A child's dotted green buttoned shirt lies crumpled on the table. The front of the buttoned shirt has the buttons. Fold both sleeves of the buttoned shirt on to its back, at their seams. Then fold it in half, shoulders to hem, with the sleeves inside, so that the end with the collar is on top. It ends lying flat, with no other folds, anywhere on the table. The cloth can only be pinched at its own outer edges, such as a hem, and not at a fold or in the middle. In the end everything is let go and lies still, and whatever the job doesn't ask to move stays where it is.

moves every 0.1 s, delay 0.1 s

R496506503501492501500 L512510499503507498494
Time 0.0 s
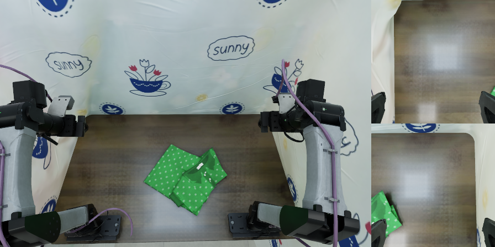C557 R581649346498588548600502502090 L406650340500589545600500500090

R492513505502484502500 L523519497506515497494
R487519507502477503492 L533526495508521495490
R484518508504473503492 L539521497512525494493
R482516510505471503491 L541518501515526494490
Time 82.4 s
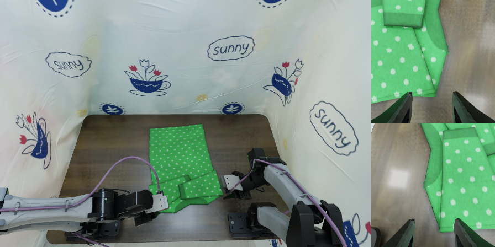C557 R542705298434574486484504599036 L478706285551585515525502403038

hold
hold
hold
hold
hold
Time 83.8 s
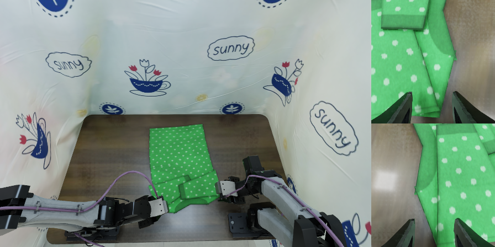C557 R538713298432573497489494599036 L480716286560576526527511404038

R496509505505500502500 L509500504504499495500
R497508504505500502500 L509500502504499496500
R498511502504500502500 L506504501504500498500
R498512500504500502500 L505506501504500499500
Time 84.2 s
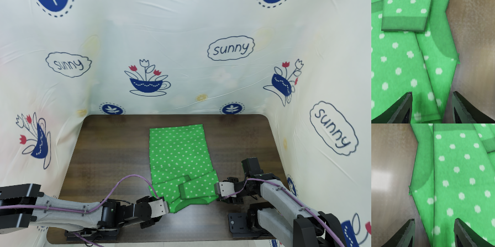C557 R537716299431573500490490599036 L481717287561574529528514405038

R498511501504500502500 L504506502504499498500
R498509502504500502500 L505503501503500498500
R498505502503500501500 L505500501502500498500
R498503502 L505496502502499497500
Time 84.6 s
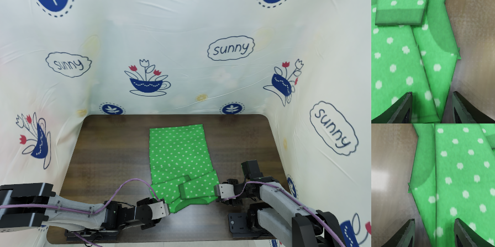C557 R537718299431572503490487599036 L481720287561573530528516405038

R498503501 L504497501
R499503499 L503498501
R499503499 L502499501
R499502499
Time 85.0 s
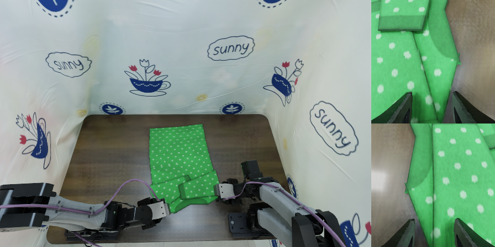C557 R537719299431572504490486599036 L482719287562572531528517406038

hold
hold
hold
hold
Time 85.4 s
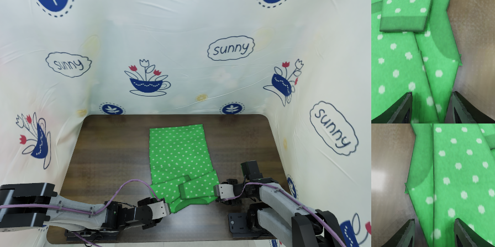C557 R537719299431572504490485598036 L482719288562572532529517406038

R500500499499500501464 L500500499500501500462
R500500499499500501464 L500500499500501500462
R500500499500500500484 L500500499500501500484
R500500500501499500488 L500500499500500500489
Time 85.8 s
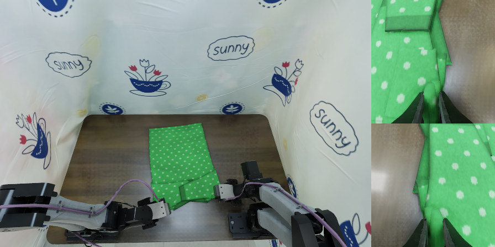C557 R537719299430572503490486599013 L482719287562571532529517406013

R500500500500499500488 L500500499500500501489
R501501500500500500488 L500500500500500501489
hold
hold
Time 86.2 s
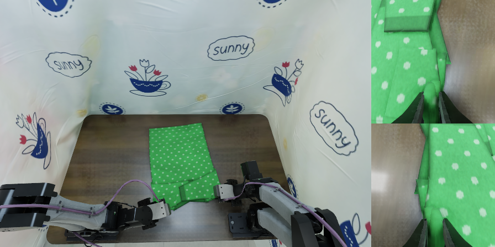C557 R537719299430572503490486599013 L482719287562572532528518406013

hold
hold
hold
hold
hold
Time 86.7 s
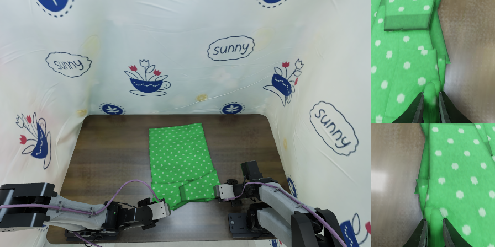C557 R537719299430572503490486598013 L482719287562572532528518406013

hold
hold
hold
R499492498492500499490 L500492499492501497490
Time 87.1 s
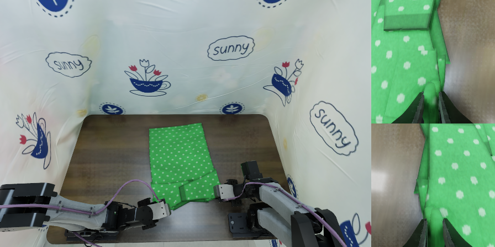C557 R537719299430571503490486598013 L482719287561572532528518406013

R498484497485500498490 L499485499484502495490
R497476496479500497490 L498478498478504493490
R497472495476501497490 L498477493474506494490
R497471488474501496490 L495479486473510496490
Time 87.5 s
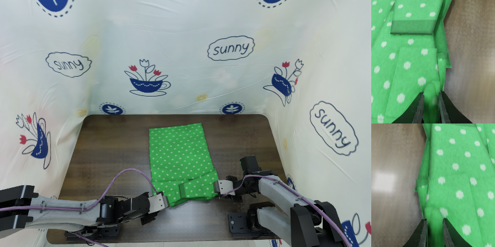C557 R536715300431572495489496599013 L482713290566571526533504406013

R497469484472501496490 L493479481472512497490
R494458479473502497490 L491469477474514497490
R493449475473504497490 L489459475475515497490
R490438470475505497490 L486447473478516497490
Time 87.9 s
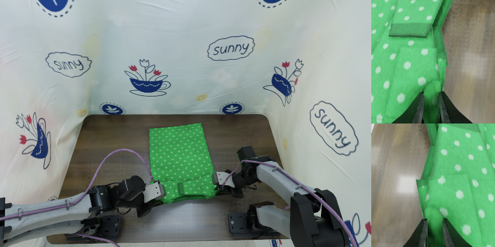C557 R535706299433572481490517598013 L481704291570571508530481407012

R489431467475506497490 L483441471479516497490
R488427464476507497490 L479441467480516499490
R489427462477508497490 L477441465481516500490
R488429459479509497490 L476443462484515500490
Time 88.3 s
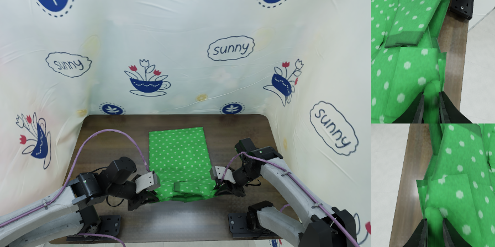C557 R530683292433568472492531595013 L478681288573567490520465409012

R488431457482510497490 L476443460487514500490
R488435457483511497490 L476447458488513500490
R489438460484512497490 L477448459488512500490
R491451462480511497490 L480459458484511500490
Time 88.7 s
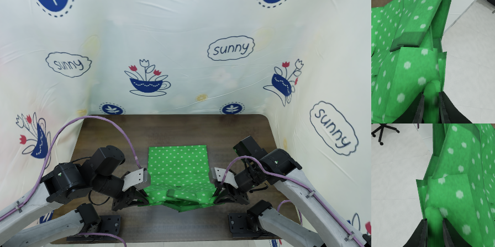C557 R525662279431565468494539592013 L472661281573565479511459410012

R493463465478510496490 L484470456480510500490
R496482468474508495490 L489487454475508500490
R497490472475505497490 L493496455473507500490
R497494480480504499490 L497499464476505499490
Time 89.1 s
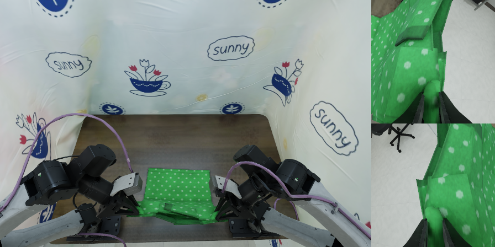C557 R525655268432560458500558581013 L469655271570562465507445417012

R497501486484502500490 L498505473480504499490
R497504490488501501490 L501507481483503497490
R497506492491500502490 L503508485485503497490
R497504493493500502490 L503506487488503496490
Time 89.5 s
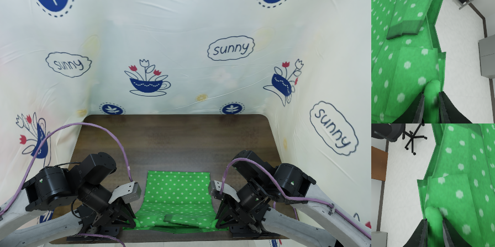C557 R525658264432554450504570571013 L468658265569557456508433426012

R497502494495499503490 L503503488490503495490
R497501495495499503490 L502502488491504495490
R497502495495499503490 L502503489490504495490
R498503495496499503490 L502503489491504495490
